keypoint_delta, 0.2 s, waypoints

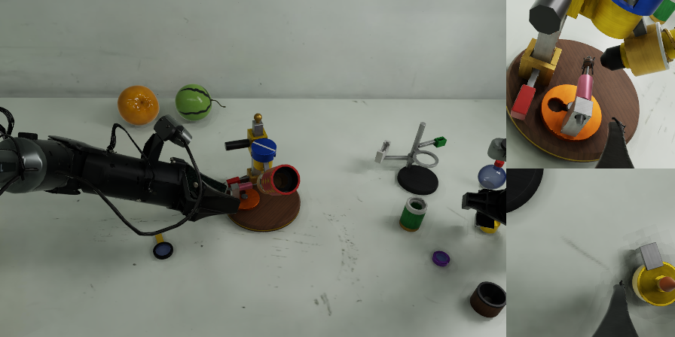R 381 494 428, 12 88 46, 97 0 -25, 48. L -38 450 433, 87 46 20, 38 -35 -86, 52. Camera 527, 1 67 74, 100 -1 0

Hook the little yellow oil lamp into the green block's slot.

R501512509506497503498497505 L501500500498501505501499496
